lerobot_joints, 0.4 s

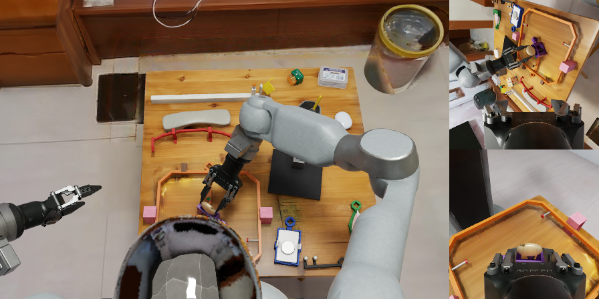R joints 5 69 -77 66 28 23 -69, 365 10 85, -51 44 -74, 61 79 5, 46. L joints -14 35 71 -134 40 -38 8, 308 259 319, 50 -61 -61, -18 62 -76, 78. Camera -64 -32 1318, 44 0 -90, 0 -100 0
{"right_j1.pos": 4.7, "right_j2.pos": 69.4, "right_j3.pos": -77.1, "right_j4.pos": 65.8, "right_j5.pos": 28.2, "right_j6.pos": 23.4, "right_j7.pos": -68.7, "right_grip.pos": 45, "left_j1.pos": -13.6, "left_j2.pos": 34.6, "left_j3.pos": 71.1, "left_j4.pos": -134.2, "left_j5.pos": 39.9, "left_j6.pos": -38.0, "left_j7.pos": 7.7, "left_grip.pos": 76}

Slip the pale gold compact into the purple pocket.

{"right_j1.pos": 3.9, "right_j2.pos": 70.0, "right_j3.pos": -77.3, "right_j4.pos": 64.5, "right_j5.pos": 27.6, "right_j6.pos": 24.2, "right_j7.pos": -68.3, "right_grip.pos": 1, "left_j1.pos": -13.6, "left_j2.pos": 34.6, "left_j3.pos": 71.1, "left_j4.pos": -134.2, "left_j5.pos": 39.9, "left_j6.pos": -38.0, "left_j7.pos": 7.7, "left_grip.pos": 77}
